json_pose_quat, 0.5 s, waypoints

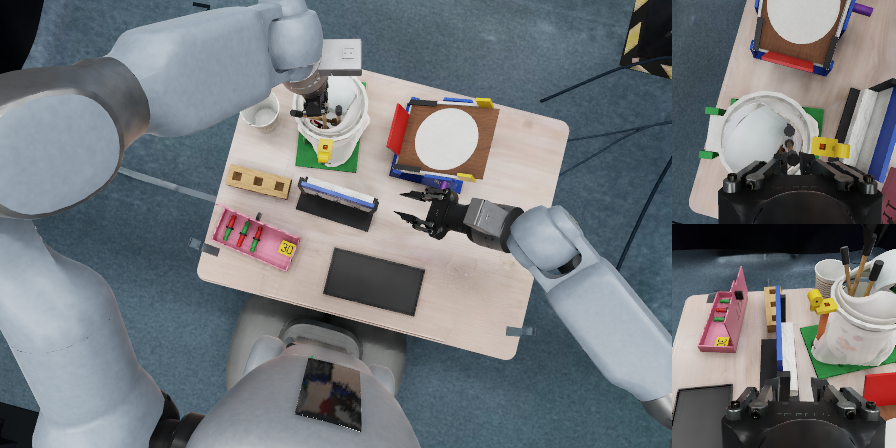R 384 -67 221, 7 67 -74, 100 -9 1, 34. L 518 124 273, 4 -13 -99, -97 -26 -1, 14. Camera 273 36 1138, 4 1 -100, 26 -97 0
{"right": {"position": [0.384, -0.067, 0.221], "rotation": [0.239, -0.690, -0.629, -0.267], "gripper": 0.034}, "left": {"position": [0.518, 0.124, 0.273], "rotation": [0.040, 0.790, -0.609, 0.056], "gripper": 0.014}}

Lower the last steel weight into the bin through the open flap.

{"right": {"rotation": [0.239, -0.689, -0.630, -0.267]}, "left": {"position": [0.518, 0.124, 0.260], "gripper": 0.000}}
